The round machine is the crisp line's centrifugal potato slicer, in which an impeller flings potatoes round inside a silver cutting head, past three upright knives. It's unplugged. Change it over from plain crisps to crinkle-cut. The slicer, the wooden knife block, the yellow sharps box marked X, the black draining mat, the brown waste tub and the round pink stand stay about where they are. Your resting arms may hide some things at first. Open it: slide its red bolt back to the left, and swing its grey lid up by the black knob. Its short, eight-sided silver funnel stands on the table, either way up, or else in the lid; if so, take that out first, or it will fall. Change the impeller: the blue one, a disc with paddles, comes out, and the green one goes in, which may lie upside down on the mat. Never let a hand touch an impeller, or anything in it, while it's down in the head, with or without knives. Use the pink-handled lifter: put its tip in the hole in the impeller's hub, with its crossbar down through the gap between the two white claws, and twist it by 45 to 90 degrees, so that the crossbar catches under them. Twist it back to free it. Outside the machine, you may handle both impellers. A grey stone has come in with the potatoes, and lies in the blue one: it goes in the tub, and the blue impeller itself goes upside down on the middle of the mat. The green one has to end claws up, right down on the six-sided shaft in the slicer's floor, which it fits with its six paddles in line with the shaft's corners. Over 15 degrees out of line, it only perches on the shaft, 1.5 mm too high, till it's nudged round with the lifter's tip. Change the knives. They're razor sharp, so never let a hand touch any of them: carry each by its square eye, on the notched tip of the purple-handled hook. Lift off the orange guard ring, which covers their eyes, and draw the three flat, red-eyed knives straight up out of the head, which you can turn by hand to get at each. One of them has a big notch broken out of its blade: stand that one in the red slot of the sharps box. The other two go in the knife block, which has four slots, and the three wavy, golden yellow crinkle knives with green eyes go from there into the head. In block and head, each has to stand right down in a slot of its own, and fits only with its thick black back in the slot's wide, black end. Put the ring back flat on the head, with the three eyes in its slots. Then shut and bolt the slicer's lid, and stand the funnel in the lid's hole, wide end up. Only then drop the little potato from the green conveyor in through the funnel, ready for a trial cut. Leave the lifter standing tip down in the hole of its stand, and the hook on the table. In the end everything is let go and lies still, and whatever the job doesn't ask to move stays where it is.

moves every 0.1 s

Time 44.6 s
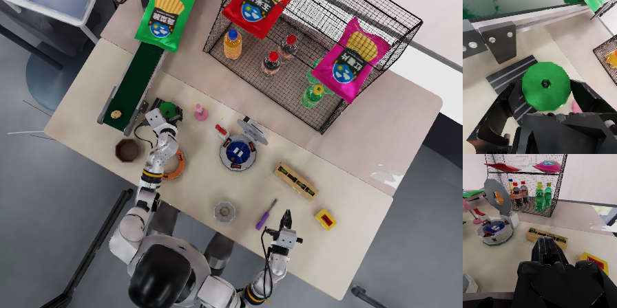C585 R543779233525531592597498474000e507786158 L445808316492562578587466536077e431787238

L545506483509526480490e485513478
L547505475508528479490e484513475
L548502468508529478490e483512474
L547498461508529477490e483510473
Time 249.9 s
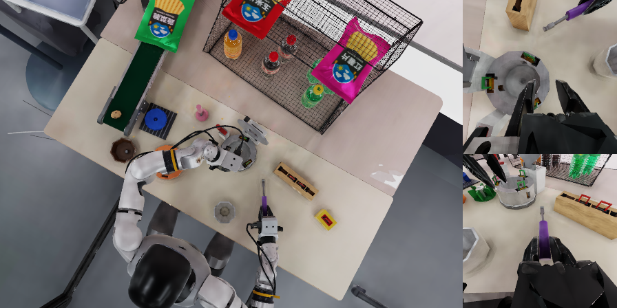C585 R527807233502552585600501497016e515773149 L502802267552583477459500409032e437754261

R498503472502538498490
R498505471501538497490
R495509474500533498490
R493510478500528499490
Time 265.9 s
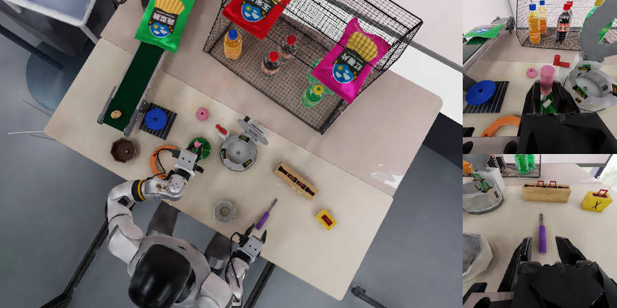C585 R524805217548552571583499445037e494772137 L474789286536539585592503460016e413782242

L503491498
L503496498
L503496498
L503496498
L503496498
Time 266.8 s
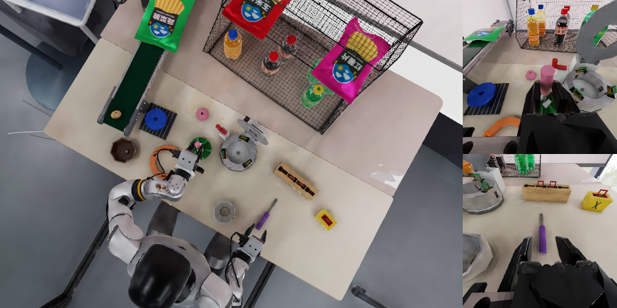C585 R524805217548552571583499445037e494772137 L474787286537538585591503459016e414782243

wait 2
L501497499500502500490
L502493499500503500490
L503482499500508500490
L504473500500512500490
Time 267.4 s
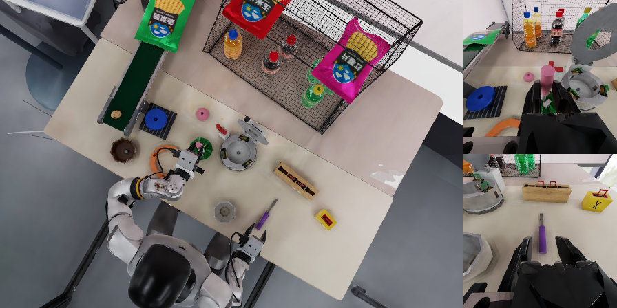C585 R524805217548552571583499445037e494772137 L475783285542538582588503453016e414779245

L507464499500517500490
L509461498499520500490
L512462497499519500490
L515467497498518500490
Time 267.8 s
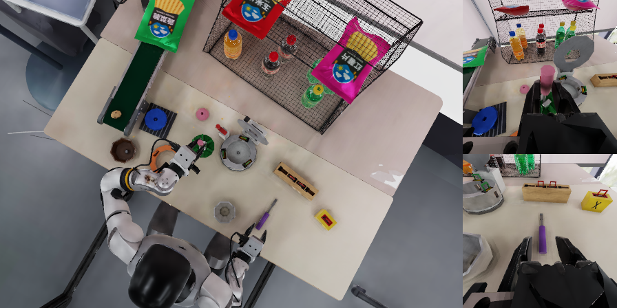C585 R524805217548552571583499445037e494772137 L480769284560537571575504434016e412769252

L523476497497513499490
L527483499497509500490
L535492498497505500490
L537500499498502501490
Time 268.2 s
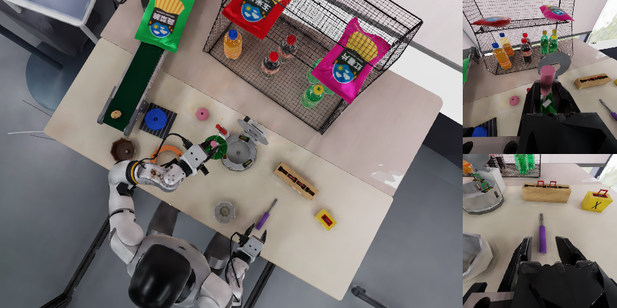C585 R524805217548552571583499445037e494772137 L492762282570537561565502424016e420764257

L528504501
L527504504500498500490
L531504504e533505498
L527502503e529504497
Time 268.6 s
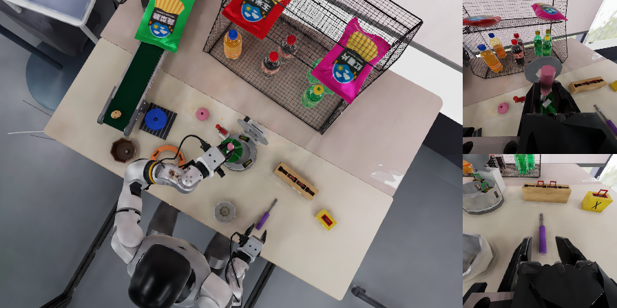C585 R524805217548552571583499445037e494772137 L503763280571537560564501423016e431765258

L519511505
L512518507501498501490
L511517504
L505516504
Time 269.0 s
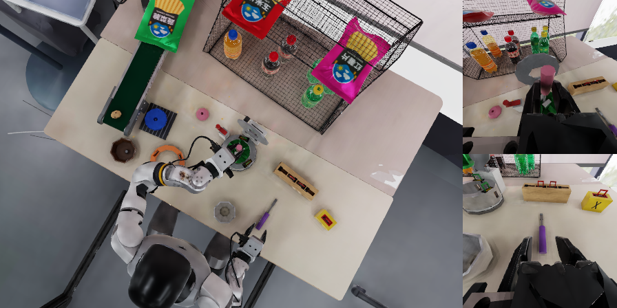C585 R524805217548552571583499445037e494772137 L508769280570538560564503423016e435768256

L502515504
L501514503
L501511503
L500508504
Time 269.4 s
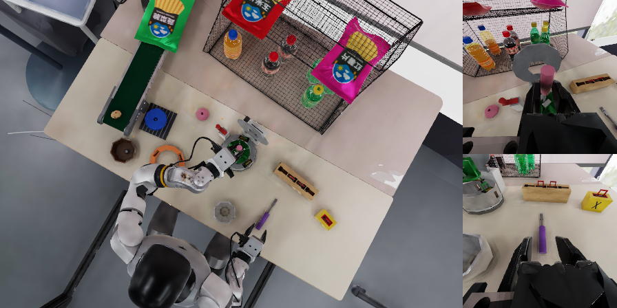C585 R524805217548552571583499445037e494772137 L508774280570538560564503424016e434770255

L500507504
L500507503
L500507503
L500507503
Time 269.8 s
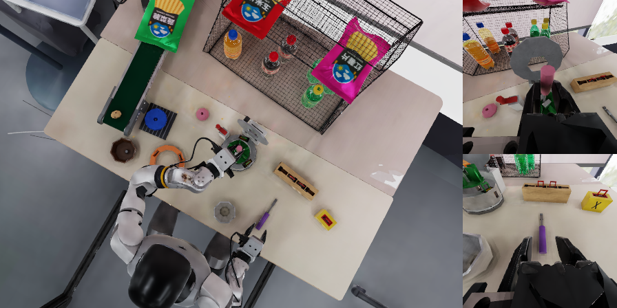C585 R524805217548552571583499445037e494772137 L508777281570538561565503424016e433772254

L500504503
L500501503
L500499503
L500499503
L500499503
L500499503
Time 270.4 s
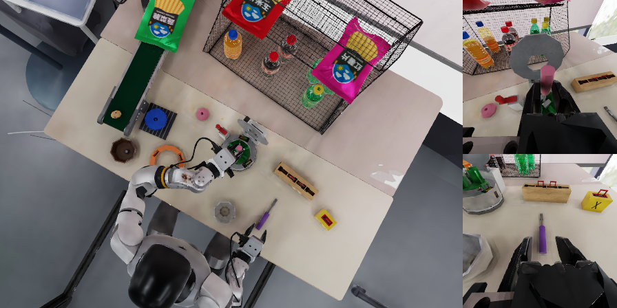C585 R524805217548552571583499445037e494772137 L508778281570538561565503424016e433772254

L500499502
hold
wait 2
L501503501
L501506501
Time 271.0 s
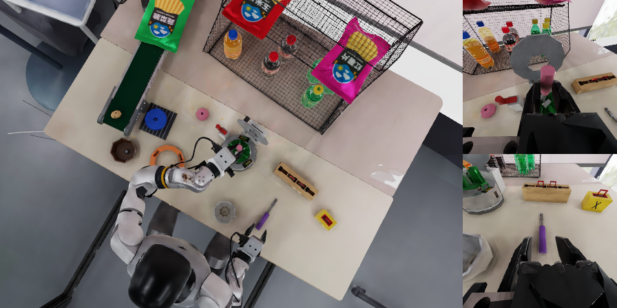C585 R524805217548552571583499445037e494772137 L508778281570537561565502424016e433773253

L501513501
L501518500
L501514499
L500512500
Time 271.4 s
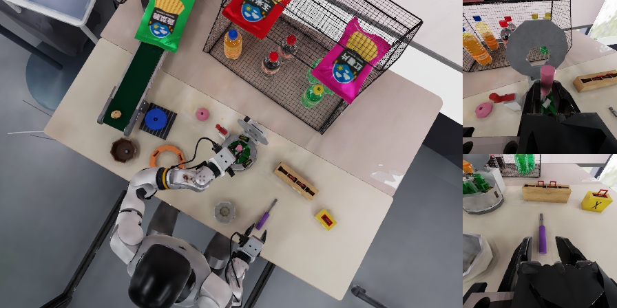C585 R524805217548552571583499445037e494772137 L509783282570537561565502424016e432775252

L500511500
L500511499
L501510499
L501509499
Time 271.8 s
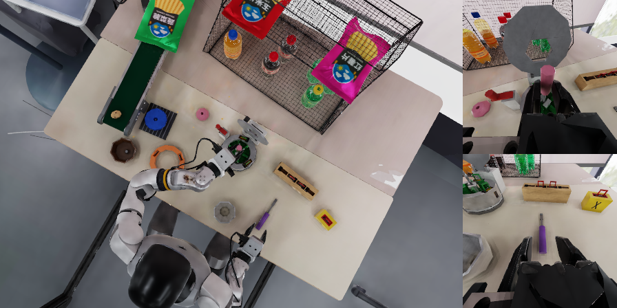C585 R524805217548552571583499445037e494772137 L509786282570537561566502425016e432776251

L501507499
L500507499
L500508499
L500507499
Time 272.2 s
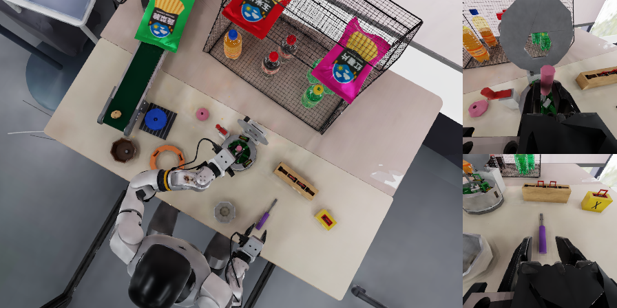C585 R524805217548552571583499445037e494772137 L509788282570537561566502425016e431777250

L500504499
L500503498
L500502498
L500502499
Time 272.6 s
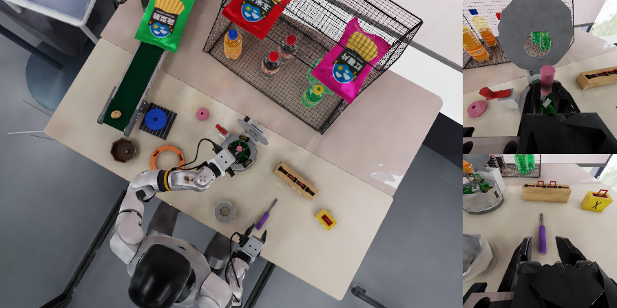C585 R524805217548552571583499445037e494772137 L509789282570537561565501424016e431777250

L500502498
L500502499
L500502499
hold
hold
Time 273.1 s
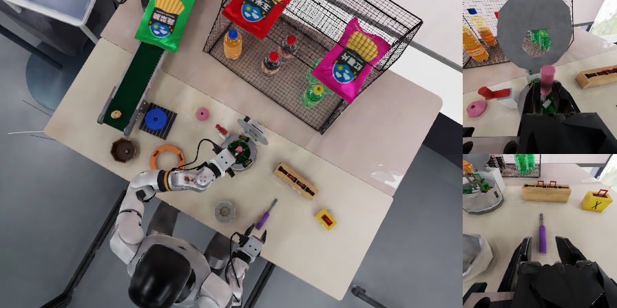C585 R524805217548552571583499445037e494772137 L509789281570537561565502424016e431777250

hold
L500501500500503500490
L500500500500505500490
L500500500500512500490
L501500499500517500490
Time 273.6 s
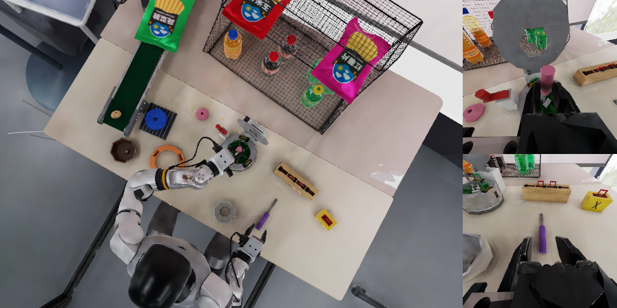C585 R524805217548552571583499445037e494772137 L509790281575537554558501418016e429776251

L501499499501521500490
L502498498501522500490
L501497498501522500490
L501497499500521500490
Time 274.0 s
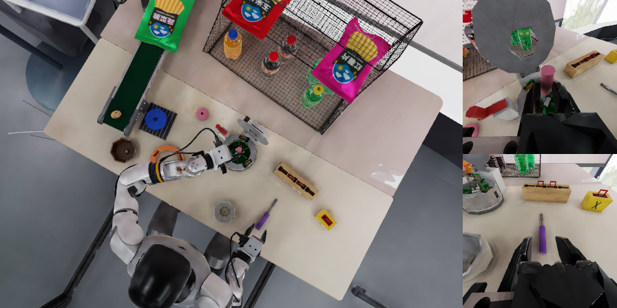C585 R524805217548552571583499445037e494772137 L509790280587538533535502406016e425771254

L501497499500521499490
L500498500500522500490
L500498499500522499490
L499498500500522500490
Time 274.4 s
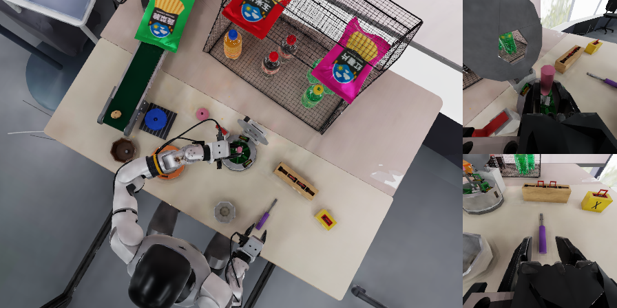C585 R524805217548552571583499445037e494772137 L510790279592538508509501400016e425767256

L499498500500521500490
L499497500501521500490
L499497501500516499490
L499497501500511499490
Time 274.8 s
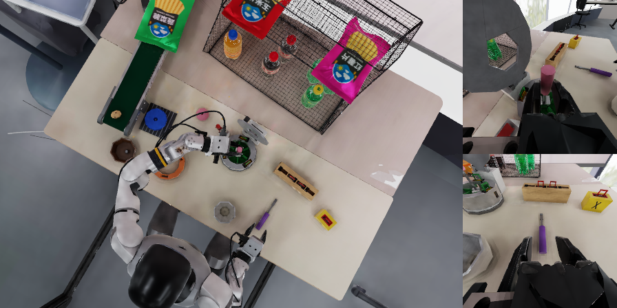C585 R524805217548552571583499445037e494772137 L510790278592538487486501401016e429765258

L499497502500505499490
L500496502
L501491502
L501487502
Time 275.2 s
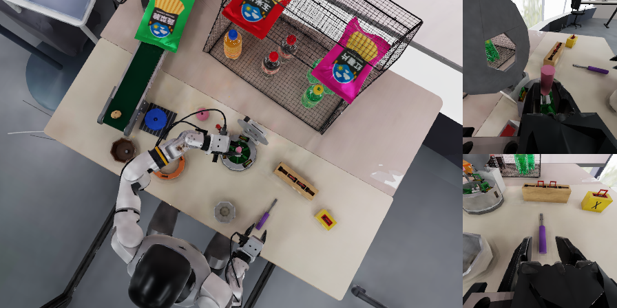C585 R524805217548552571583499445037e494772137 L509790278591538484482501402016e429764258

L501484502
L500483502
L500485503
L501488503
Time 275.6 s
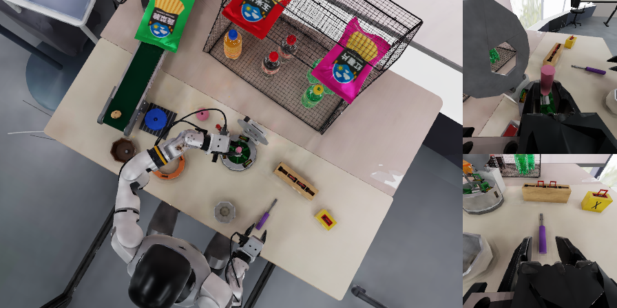C585 R524805217548552571583499445037e494772137 L509787278591539484482502402016e429763259

L501491503
L501492503
L501492503
L501492503
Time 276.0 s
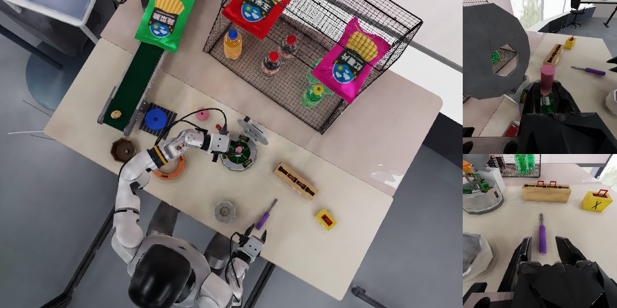C585 R524805217548552571583499445037e494772137 L509787278591538484482502402016e429763259

L500494503
L500496502
L500498502
hold
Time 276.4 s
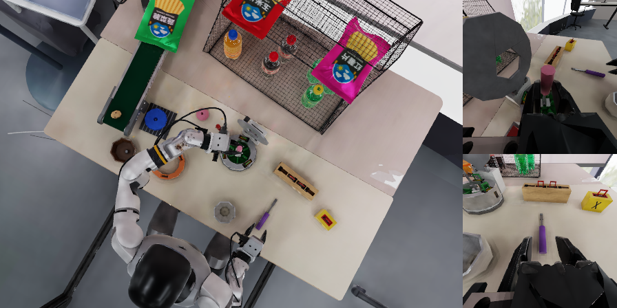C585 R524805217548552571583499445037e494772137 L510785278592537484482501402016e429762259

hold
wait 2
L500496500
L500491500
L491485503500496500490
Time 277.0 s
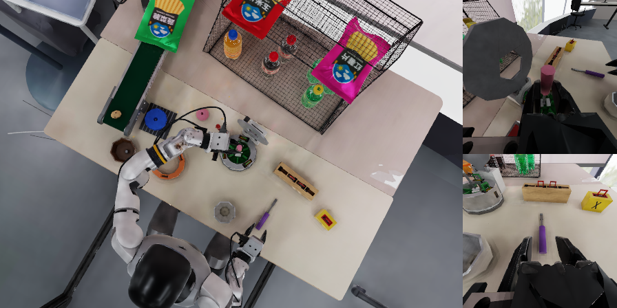C585 R524805217548552571583499445037e494772137 L509783279592537485483502401016e427761259

L483482506500493500490
L465483513500485499490
L456489515498480499490
L451494524498476499490
